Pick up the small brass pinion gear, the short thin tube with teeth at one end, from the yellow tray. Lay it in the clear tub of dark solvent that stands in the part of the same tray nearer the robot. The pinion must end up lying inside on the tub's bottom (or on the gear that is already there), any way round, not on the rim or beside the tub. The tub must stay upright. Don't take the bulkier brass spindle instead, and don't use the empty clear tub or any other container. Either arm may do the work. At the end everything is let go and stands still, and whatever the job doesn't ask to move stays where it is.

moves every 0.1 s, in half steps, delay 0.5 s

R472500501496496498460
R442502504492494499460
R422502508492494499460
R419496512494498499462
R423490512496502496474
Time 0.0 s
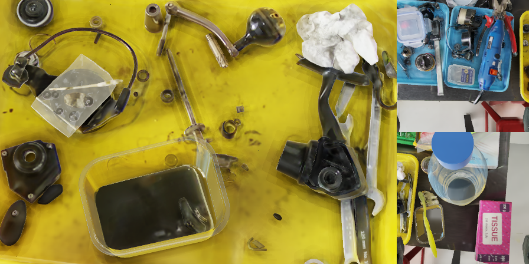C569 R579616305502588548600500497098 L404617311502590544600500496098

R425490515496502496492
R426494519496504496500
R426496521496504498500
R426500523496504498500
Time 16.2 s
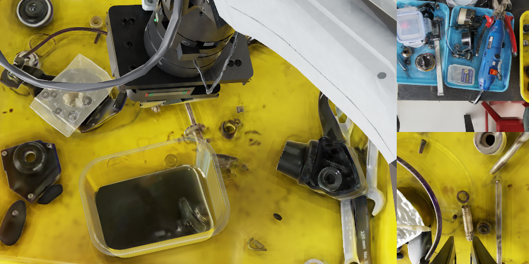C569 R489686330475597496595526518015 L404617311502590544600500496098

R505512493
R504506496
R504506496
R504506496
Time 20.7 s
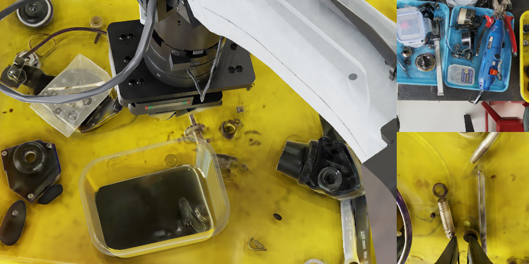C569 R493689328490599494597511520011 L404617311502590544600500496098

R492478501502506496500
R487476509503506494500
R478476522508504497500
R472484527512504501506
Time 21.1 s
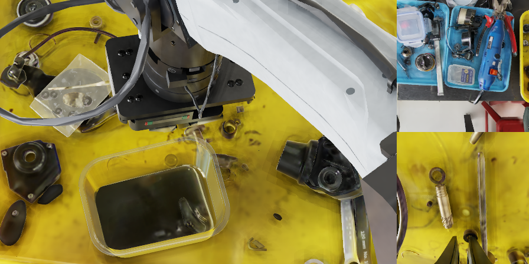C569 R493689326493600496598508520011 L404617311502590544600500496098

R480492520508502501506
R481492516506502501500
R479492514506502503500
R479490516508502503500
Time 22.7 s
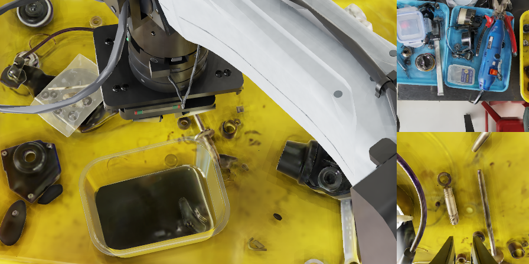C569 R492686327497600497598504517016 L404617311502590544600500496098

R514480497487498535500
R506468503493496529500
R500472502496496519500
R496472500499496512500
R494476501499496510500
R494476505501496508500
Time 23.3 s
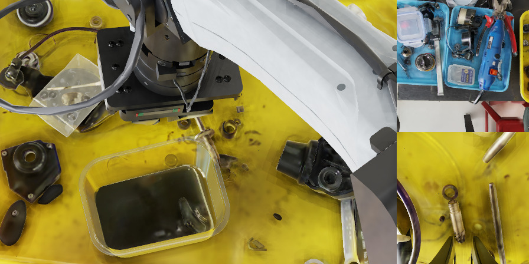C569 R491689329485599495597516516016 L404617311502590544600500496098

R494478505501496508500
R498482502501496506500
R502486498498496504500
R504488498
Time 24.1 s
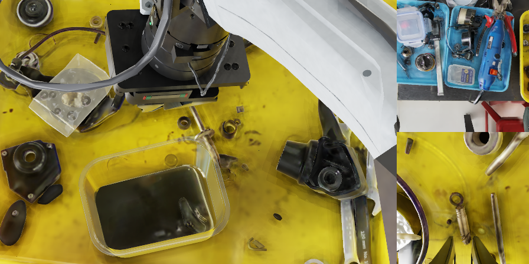C569 R490688330478597495596522516016 L404617311502590544600500496098

R502490504
R504492504
R502492504
R500492502
R500492500
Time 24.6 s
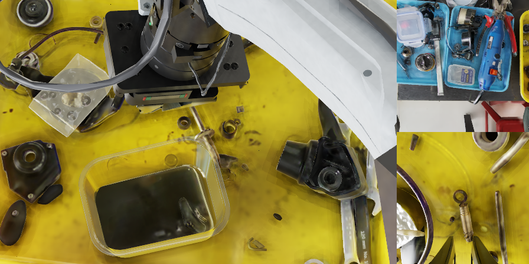C569 R489687329477597493596524518016 L404617311502590544600500496098

R500492500
R500492502
R500492500
R498492500
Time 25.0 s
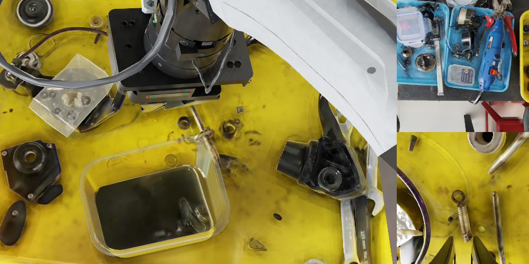C569 R490687330477597493596524517016 L404617311502590544600500496098

R498492502
R500494502
R498494502
R498494502
R500494500
R500496500
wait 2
R502504498
R502504498
R502510498
R502516498
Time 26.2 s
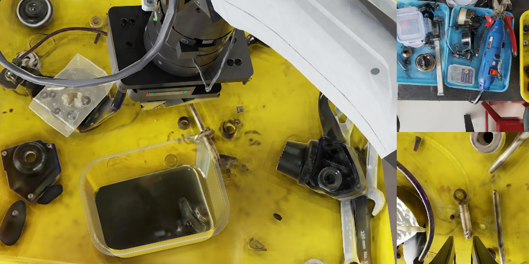C569 R490686330476597494595524518016 L404617311502590544600500496098

R504522496
R506528495
R507532491
R507532489
R507526491
R507522491
R507522491
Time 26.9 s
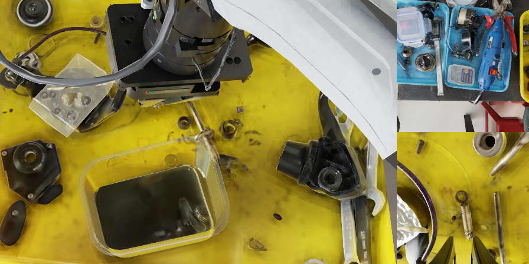C569 R489686330476597495595525518016 L404617311502590544600500496098

R507522493
R506516495
R504512498
R504512498
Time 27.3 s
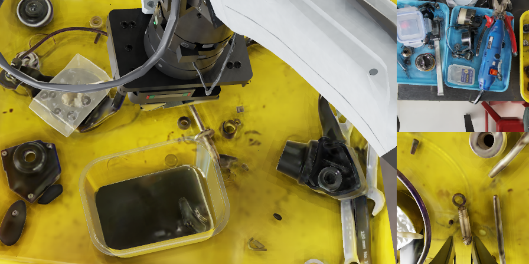C569 R490688330476597494595525518016 L404617311502590544600500496098

R502510498
R502508500
R502508500
R502508498
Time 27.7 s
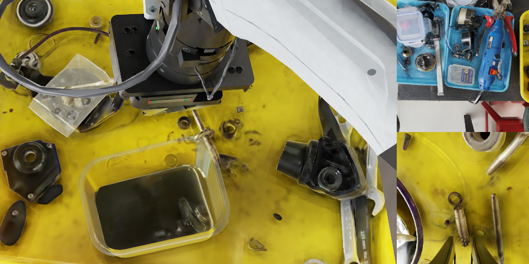C569 R490689329476597494595524518016 L404617311502590544600500496098

R502506500
R502508500
R502508500
R502506500
R502506500
R502506500
R500506498
R500506498
R500506496
R500506496
R500506496
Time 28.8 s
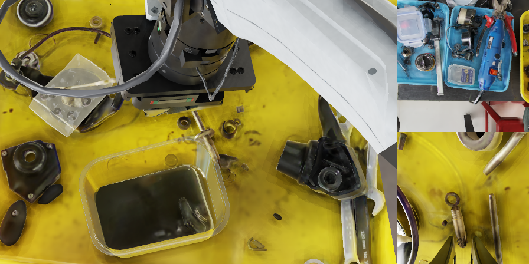C569 R491689330476597494595524517016 L404617311502590544600500496098

R500506498
R500506498
R500506498
R500506498500500500491
R500506498500500500491
R500504496
R500504496
R500504496
R500504496
R499504494
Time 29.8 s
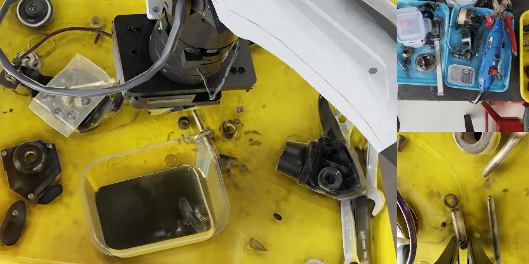C569 R491690330476597494595524517008 L404617311502590544600500496098

R499504494
R501504494499506490500
R505504489500512482500
R507502491501520474500
R509502493505524467500
R508502499507526465500
R508502501505526465500
R507502505506520475500
R505502508507514485500
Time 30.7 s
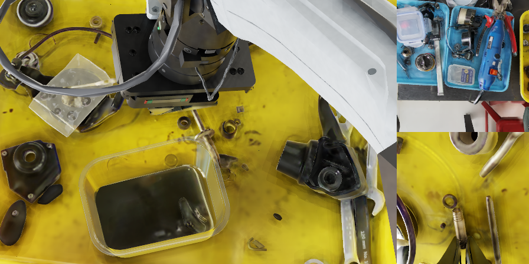C569 R491690329480598494597521513008 L404617311502590544600500496098

R505502508505508491500
R505502508503506494500
R505502508503504494506
R505502508503504494506
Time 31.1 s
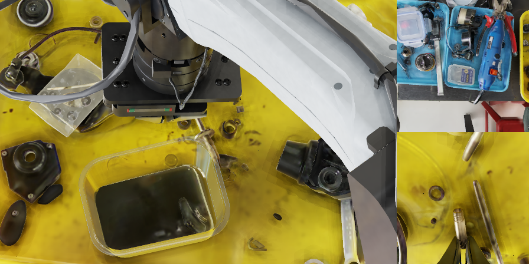C569 R492689328494600496600506504008 L404617311502590544600500496098

R503500506504502496500
R504500504
R504500504
hold
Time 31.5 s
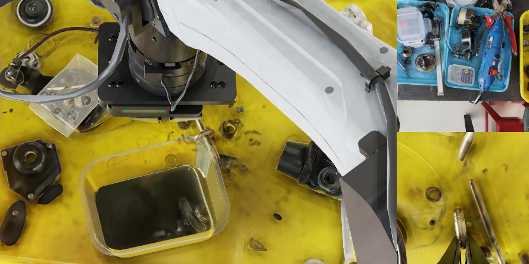C569 R492690328496600497600504501010 L404617311502590544600500496098

R501502506
R499504510
R499504508
R498504504
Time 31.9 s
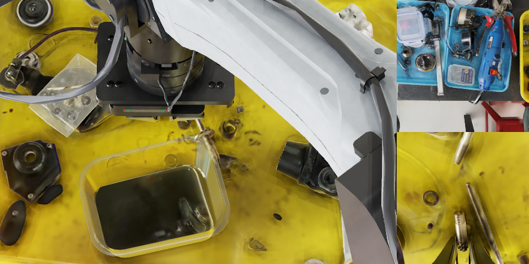C569 R492690328498600498600502500013 L404617311502590544600500496098

R498504504
R498504504
R498504504
R498504502
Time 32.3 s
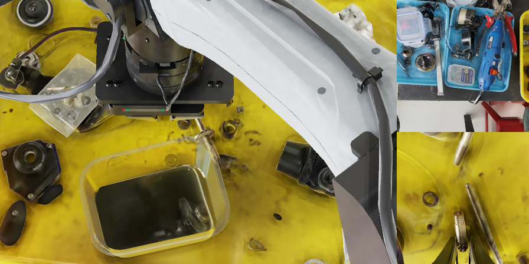C569 R492690328499600498600501500013 L404617311502590544600500496098

R498504502
R498504502
R498504502
R499504506
R497502510
R497504508
R497504506
R497504506
R496504504
R496504504500500502486
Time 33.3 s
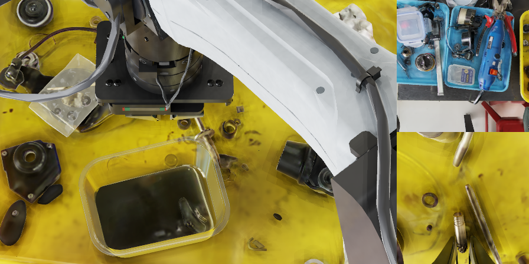C569 R492690329499600498600501500013 L404617311502590544600500496098

R496504504500500502486
R494504503498500504493
R494504503498500502493
R494504501498498502493
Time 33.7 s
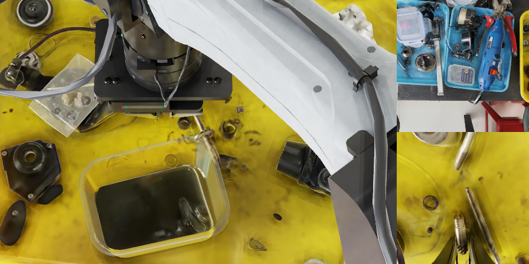C569 R492690329500600498600500500013 L404617311502590544600500496098

R496498498
R498492496
R498488496
R498482496
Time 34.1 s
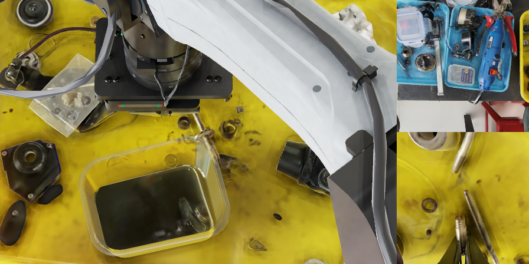C569 R492690330500600499600500500007 L404617311502590544600500496098

R496484496
R496484498
R496484498
R496484498
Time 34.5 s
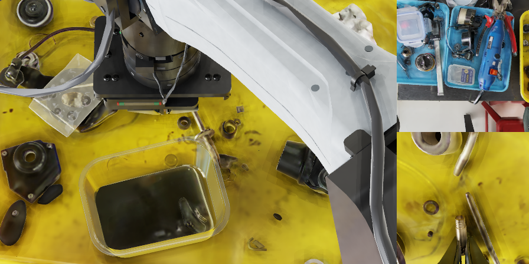C569 R492690330500600499600500500007 L404617311502590544600500496098

R496484498
R496484498
R496484498
R494484501
R494484501
R492486503503500506493
R494486503
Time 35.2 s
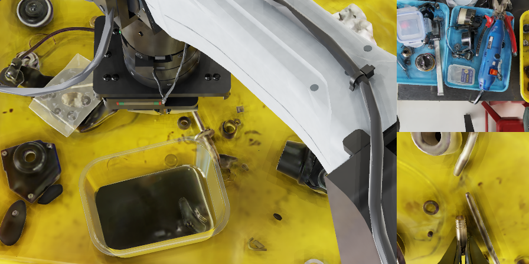C569 R492690330501600498600499500007 L404617311502590544600500496098

R496486500
R498488500
R498488500
R500488500
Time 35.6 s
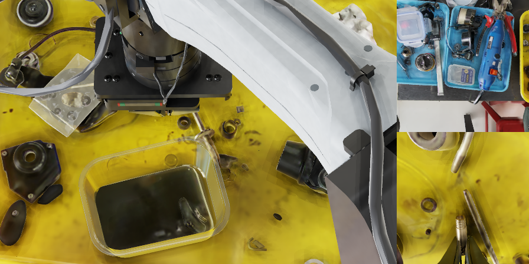C569 R492690329501600498600499501007 L404617311502590544600500496098

R500488502
R500488502
R500490500
R500492500
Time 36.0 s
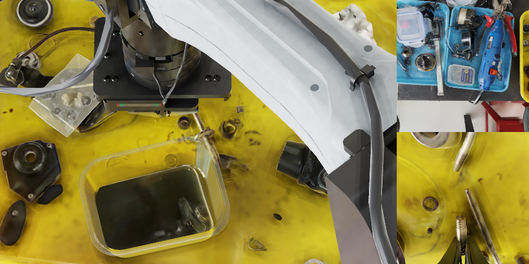C569 R492690329500600497600500501007 L404617311502590544600500496098

R502496500
hold
R502504498
R502504498
R502504498
R502504498
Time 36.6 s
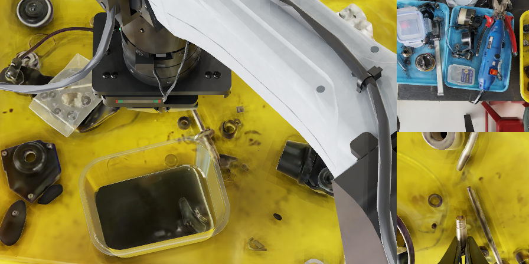C569 R492688330499600499600501501007 L404617311502590544600500496098

hold
hold
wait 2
R500480500
R500458500
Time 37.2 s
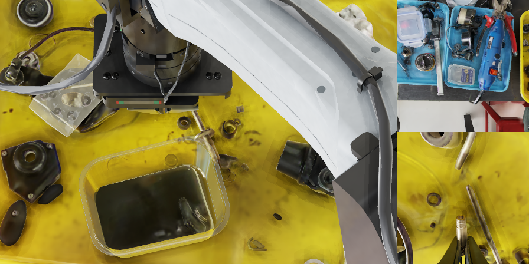C569 R492688329500600498600500501007 L404617311502590544600500496098

R496426498500494500493
R486400503506488503493
R480414480508482503493
R477438454506480501493
R481460454504484500493
R482484439502482498493
R490504439500484496493
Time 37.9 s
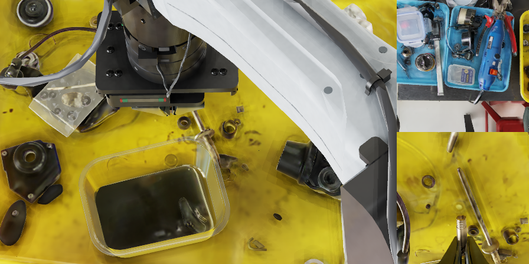C569 R493679328502600495600498502007 L404617311502590544600500496098

R492510440499486494493
R490502459502488496493
R491502467502490498493
R493504473504492498493
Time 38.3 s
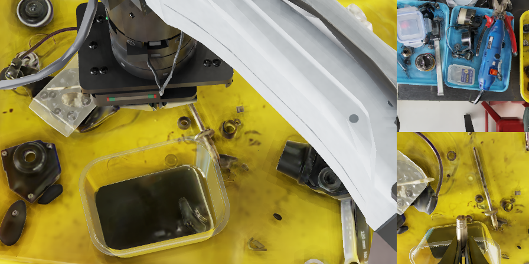C569 R491671321500600498600500510007 L404617311502590544600500496098

R495506470504492496493
R491504473504492498493
R492502477504494498493
R494500482504494498493
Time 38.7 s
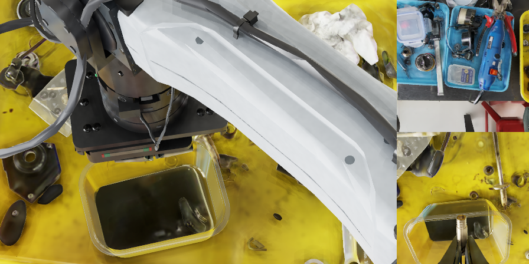C569 R490673313502600496599499515007 L404617311502590544600500496098

R494500484504496498493
R494502484504494498493
R494504484504494498493
R495502488504496498493
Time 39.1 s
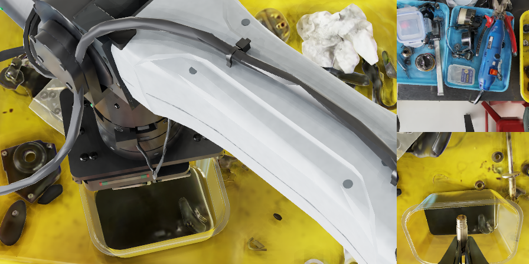C569 R489675309503600496598498518007 L404617311502590544600500496098

R495500492
R496498496
R496496496
R496496496
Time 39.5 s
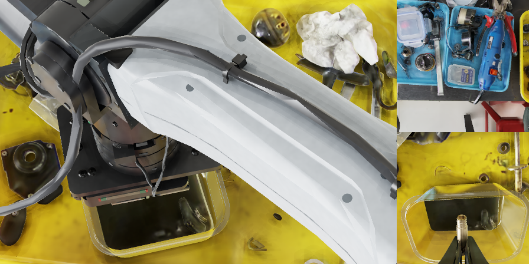C569 R489676307503600496598498520007 L404617311502590544600500496098

R496496496
R498496496
R500498500
hold
hold
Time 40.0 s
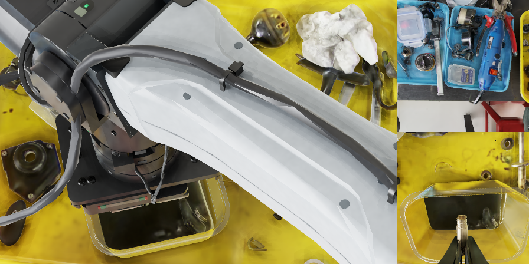C569 R489676306503600496598498521007 L404617311502590544600500496098

hold
hold
R500524500
R500540500
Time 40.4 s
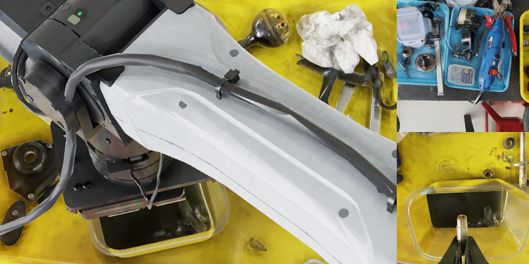C569 R489675306504600498598497522007 L404617311502590544600500496098

R504540496
R504538496
R502538496
R504540496
R505540493495500494493
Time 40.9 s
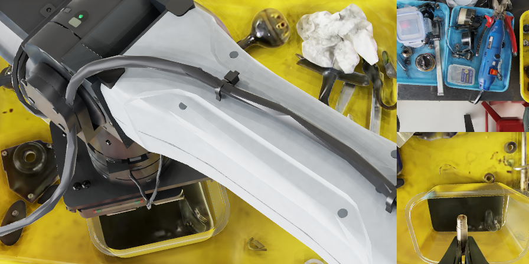C569 R488678307503600499598498522007 L404617311502590544600500496098

R504538496495500494493
R504540496495500494493
R505538493493500495493
R507542491493500495493
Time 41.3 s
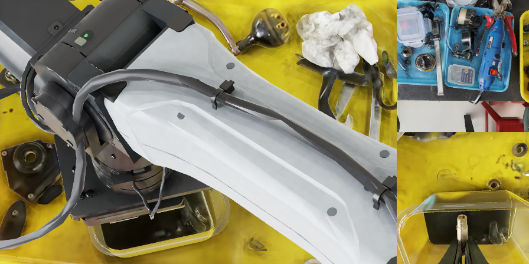C569 R488682307502600500598498522007 L404617311502590544600500496098

R505544493493500495493
R507542493493500493493
R505536493493500493493
R507536493493500493493
